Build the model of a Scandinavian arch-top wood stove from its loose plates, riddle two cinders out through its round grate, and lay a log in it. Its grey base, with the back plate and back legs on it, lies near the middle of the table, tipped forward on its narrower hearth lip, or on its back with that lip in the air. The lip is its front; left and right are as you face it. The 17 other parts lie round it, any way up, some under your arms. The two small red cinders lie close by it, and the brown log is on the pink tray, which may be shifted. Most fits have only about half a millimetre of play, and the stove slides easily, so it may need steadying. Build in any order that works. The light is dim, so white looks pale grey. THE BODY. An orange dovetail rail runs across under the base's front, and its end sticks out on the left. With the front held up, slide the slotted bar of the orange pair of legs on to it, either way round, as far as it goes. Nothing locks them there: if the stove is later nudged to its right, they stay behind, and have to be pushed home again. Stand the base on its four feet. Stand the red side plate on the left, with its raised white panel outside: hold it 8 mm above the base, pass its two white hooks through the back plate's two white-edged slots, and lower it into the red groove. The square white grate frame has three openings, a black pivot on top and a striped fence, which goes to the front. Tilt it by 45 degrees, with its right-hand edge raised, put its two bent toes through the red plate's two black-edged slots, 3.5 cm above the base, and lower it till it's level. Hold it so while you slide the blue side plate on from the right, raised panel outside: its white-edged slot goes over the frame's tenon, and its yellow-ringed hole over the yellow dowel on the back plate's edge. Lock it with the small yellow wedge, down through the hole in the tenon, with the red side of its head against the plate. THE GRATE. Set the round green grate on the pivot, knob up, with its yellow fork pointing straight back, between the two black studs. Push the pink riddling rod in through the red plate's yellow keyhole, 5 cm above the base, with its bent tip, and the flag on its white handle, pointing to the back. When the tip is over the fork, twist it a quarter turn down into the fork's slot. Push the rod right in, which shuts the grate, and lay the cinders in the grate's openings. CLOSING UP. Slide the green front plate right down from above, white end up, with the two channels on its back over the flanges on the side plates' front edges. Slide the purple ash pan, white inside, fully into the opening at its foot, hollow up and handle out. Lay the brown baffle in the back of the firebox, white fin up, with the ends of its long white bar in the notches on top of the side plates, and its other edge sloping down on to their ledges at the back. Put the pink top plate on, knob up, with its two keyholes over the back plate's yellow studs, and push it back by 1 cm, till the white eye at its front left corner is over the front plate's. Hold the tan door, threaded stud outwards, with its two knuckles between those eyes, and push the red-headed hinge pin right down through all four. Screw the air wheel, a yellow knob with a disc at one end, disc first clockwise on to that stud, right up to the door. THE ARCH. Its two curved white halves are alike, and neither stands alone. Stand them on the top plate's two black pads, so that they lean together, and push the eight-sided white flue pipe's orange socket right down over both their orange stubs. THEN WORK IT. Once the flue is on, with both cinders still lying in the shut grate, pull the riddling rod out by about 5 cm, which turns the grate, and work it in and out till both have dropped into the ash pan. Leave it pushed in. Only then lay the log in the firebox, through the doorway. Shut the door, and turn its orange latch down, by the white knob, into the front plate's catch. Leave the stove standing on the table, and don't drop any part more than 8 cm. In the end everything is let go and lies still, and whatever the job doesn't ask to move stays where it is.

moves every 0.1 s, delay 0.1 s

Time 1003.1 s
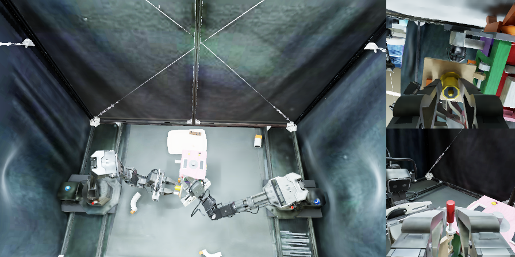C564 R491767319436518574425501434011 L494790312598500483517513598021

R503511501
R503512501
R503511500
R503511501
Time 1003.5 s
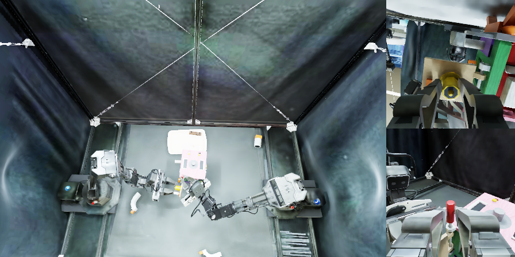C564 R491769319436519574425501434011 L494790311598500483517513598021

R503511501
R502510500
R503507501
R503505501
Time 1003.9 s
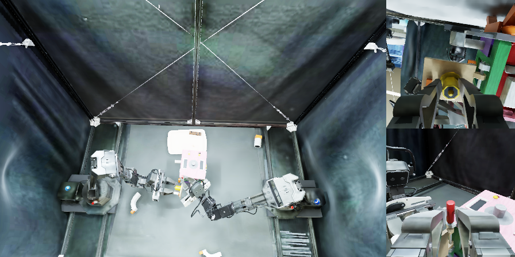C564 R491771319435518574425501434011 L494790312598500483517513598021

R501504501
R500502500500500499490
hold
hold
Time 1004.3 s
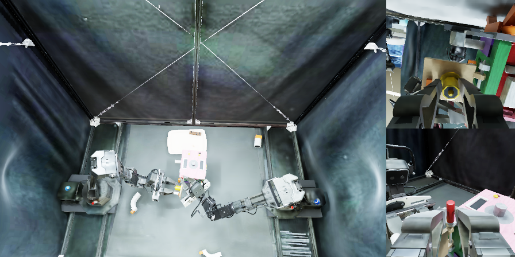C564 R491772319436519574425501434011 L494790312598500483517513598021

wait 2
R502504501 L498502501500505500490
R503508500501500499490 L496501502500510500490
R503507501 L496502503500513500490
R503507501 L496502503500514501490
R502505501 L496504502500514501490
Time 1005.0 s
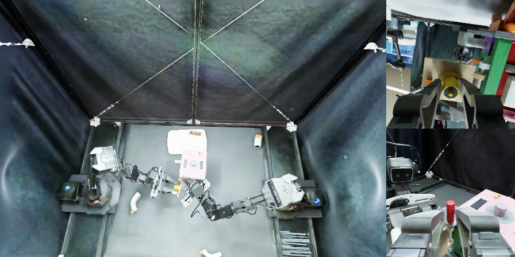C564 R491772319435518574425501434011 L492790312596500472528512595021

R501503501499500499490 L496505503500514501490
R501503500 L496505503499515501490
R501503500 L496505503499514502490
R501503500 L496505503500514502490
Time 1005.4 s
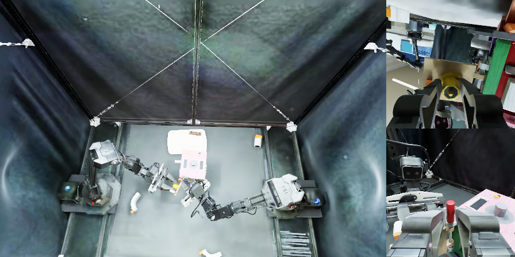C564 R491772319435518574425501434011 L491790312589500454546512588021

R501503500 L496505503500514501490
R501503500 L497505502500510501490
R501503500 L499503501499505501490
R501503500 L500502501
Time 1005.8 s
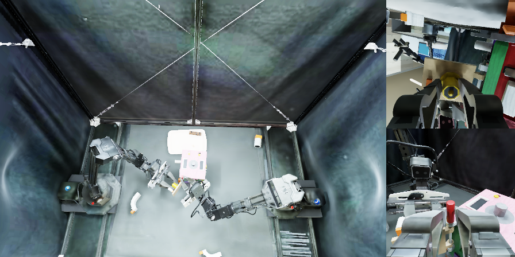C564 R491772319435518574425501434011 L490791312583500444556512582021

R501503500 L500502500
R501502501 L501502500
R501503500 L501503500
R501503500 L501503500
R501503500 L501503500
R501503500 L501502501
R501503500 L501502501
R501503500 L500503501
R501503500 L500502500
R501503500 L501502500
R501500501 L501502501
R502497501 L501503501
R502496501501500500490 L501503501
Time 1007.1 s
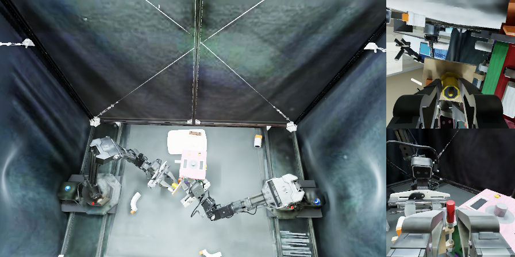C564 R491772319435519574425501434011 L490791312582500443556512582021

R501496500 L501503502
R501497501 L501503501
R502498501 L501503502
R502501501 L501503502
L501502501
R502500501 L501502501
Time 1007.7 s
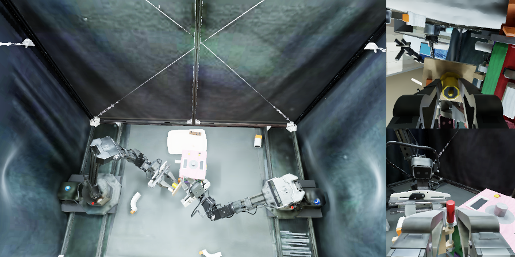C564 R491772319435519574425501434011 L490791312582500443557512581021

L501503501
L501502501
L501502501
L501502501
L501502501
L501502501
L501502501
L501502501
L500502501
L500503501
L501502501
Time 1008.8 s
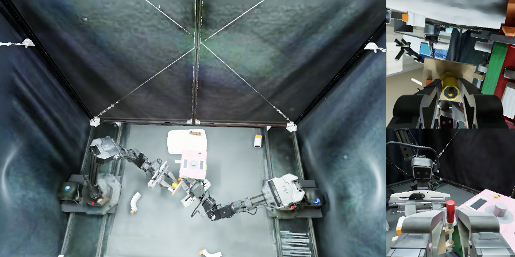C564 R491772319435518574425501434011 L490791313582500443557512581021

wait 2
R500500501499501500518 L500501501499500501519
R499500500499500500518 L500501501500500501519
R499500500500500500514 L501501501500499500516
R498499499 L500502501
R498499499
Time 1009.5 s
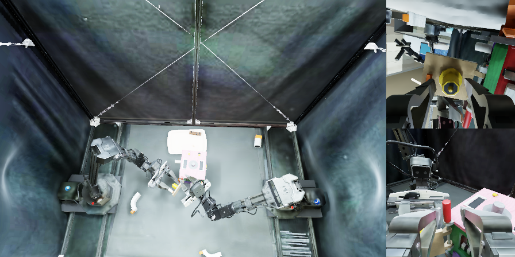C564 R491772320436519575424501435027 L490791313582500443556513582039

R498498499
R498498499
R498498499
R498498499
R498498499
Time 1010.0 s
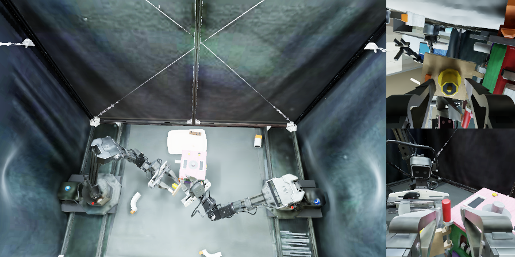C564 R491772320436519575424501435027 L490791313582500443556513582039

R498499499
R498498499
R498498499
R499498499
R498499499
R499498499
R499499499
R499499499
R498499499
R499499499
R502498495 L496500504
R506496491 L491500507
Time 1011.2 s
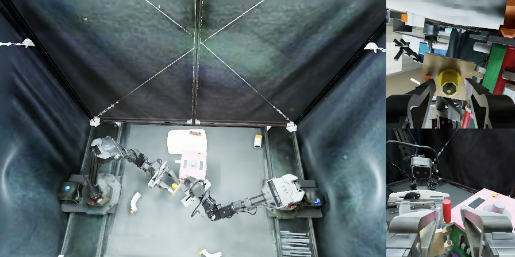C564 R491772320436518574424502435027 L490791313582500443556513582039

R512495485499500500519 L483500512
R515492478499499501519 L478500515
R516493473497491502510 L477500513502497503506
R516496471496484502500 L477501510504494506506
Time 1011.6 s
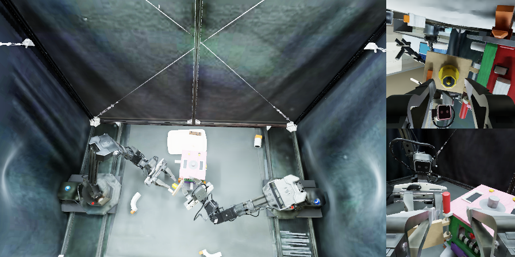C564 R495773315435519574425503434045 L485792317583501444555513582040

R515500469494479501500 L480502504508490511500
R514504468492477500500 L483503500512487514500
R514506466490476499500 L484504497514485515500
R515507466489475499500 L484505495514484516500
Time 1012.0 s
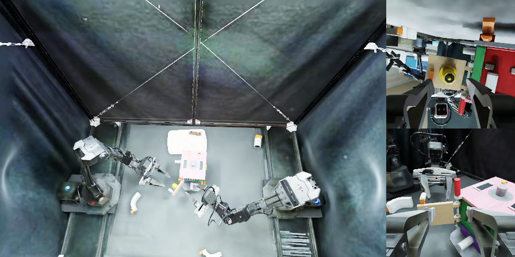C564 R500775305420525555443497418045 L478793320588517457542510590044

R516509464489476497500 L482506493513485516500
R517510463489476496500 L481507493513484516500
R518511463488477494500 L477508493512484517509
R519512464488478492500 L474509492510483518509
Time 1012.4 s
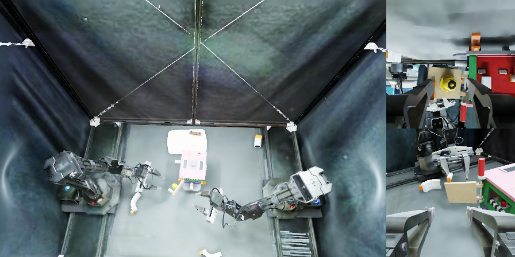C564 R507779290409535521472484405045 L470795318589543482521498598048

R519513464488480490500 L471510492505483519505
R520514464489481489500 L470511491499482520500
R521515463491481486500 L472511492494482521500
R521514463493481485500 L474510492491483522500
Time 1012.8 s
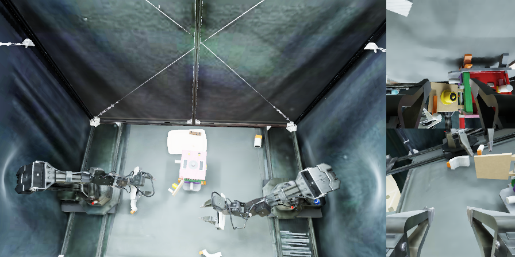C564 R514784276413549493492472404045 L458799316578563501501498600053

R522515463495482483500 L479507494490484521500
R521514463498482483500 L484503495490485520500
R520512460501483483500 L487501494490485519500
R519510457503483483500 L489500494490485519500
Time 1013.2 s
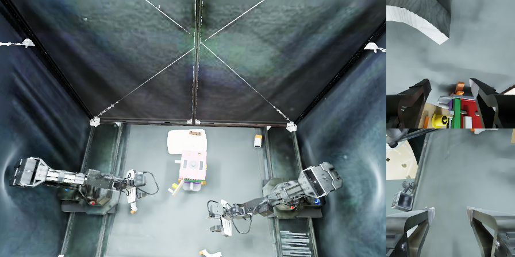C564 R523791264429566474506469405045 L449803314558581506481507598053

R520513456506484482500 L491499494490486519500
R519515459511483483500 L492500494490486520500
R519515460515484485500 L493500495490486520500
R519514460516485486500 L492500495490485520500
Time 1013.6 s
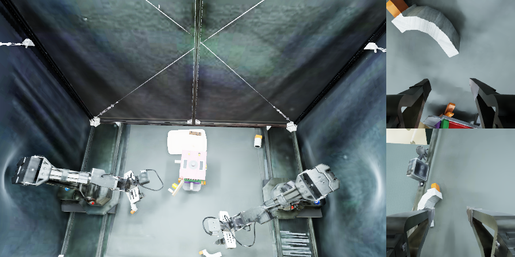C564 R530796251448580470516474405045 L444804311539592503465512593053

R516511465516487490500 L493499497490484520500
R513508470514490493500 L493499497490484520500
R509505476512493496500 L495499498489484519500
R508505479510494497500 L495499498489484519500
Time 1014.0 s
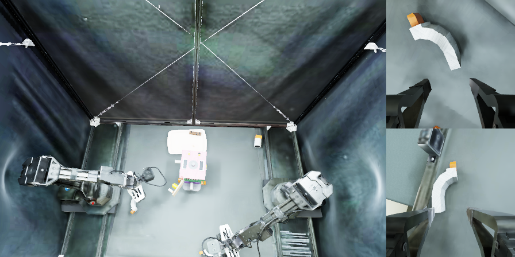C564 R536801240463591480527489404045 L439805309515599496446512583053

R505503483507495498500 L495499498489485519493
R503501486505497499500 L496498498489485519493
R501500490 L497498498490487516495
R500498492 L499498499492488514500
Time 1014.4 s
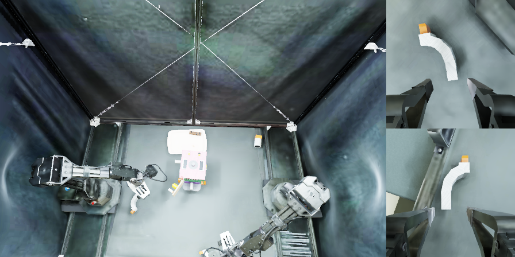C564 R539804236467593487532498405045 L435805307492598481429507570046

R500498493 L499498499493490511500
R500498495 L500498500494492509500
R500498494 L501498501496494507500
R500498494 L502498501497495505500
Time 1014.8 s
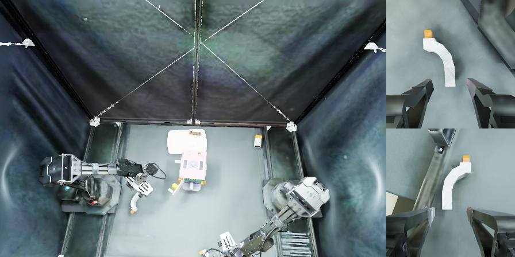C564 R539804236467593488532499405045 L433805306483595473423504563046

R499498494 L503498501499497503500
R500497494 L504498502
R500498493 L504498502
R499498494 L505497502
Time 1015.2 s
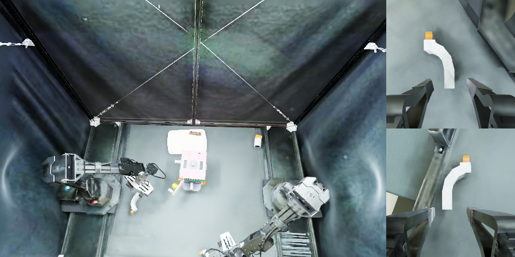C564 R539804236467593488532499405045 L433805306481594471421503561046

R500498494 L504498502
R500497494 L504498502
R500497494 L504498502
R499497493 L504498502
R500498494 L504497502
R500497494 L503498502
R500497494 L501499501
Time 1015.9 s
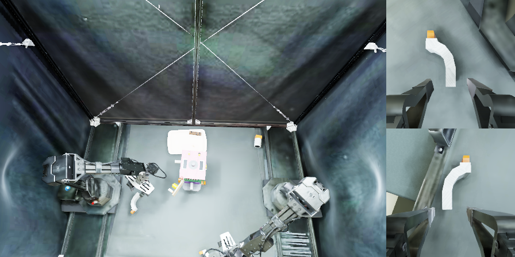C564 R539804236467593488532499405045 L433804306481594471421503561046

R500497494
R500497494
R499498495
R500499497
R500500498
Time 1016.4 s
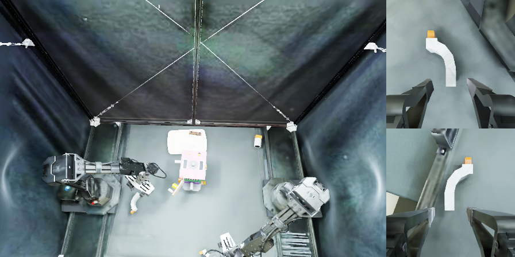C564 R538803235466593487532498405045 L434804306481594471420502561046

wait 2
R496509499 L497508497
R492517499 L493516494499501501500
R493514499 L492514494
R493511500 L491513494
